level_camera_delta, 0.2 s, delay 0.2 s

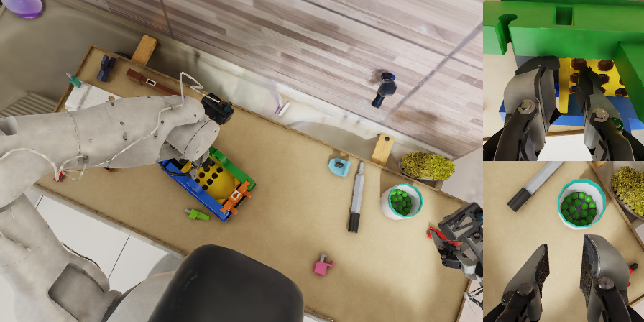R 382 852 46, -35 75 55, 83 -2 55, 27. L -107 972 213, -3 100 0, 79 3 -61, 14. Camera 1060, 0 98 21, 100 0 0

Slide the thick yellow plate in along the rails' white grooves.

R500500500500500500501 L503500498500500500499
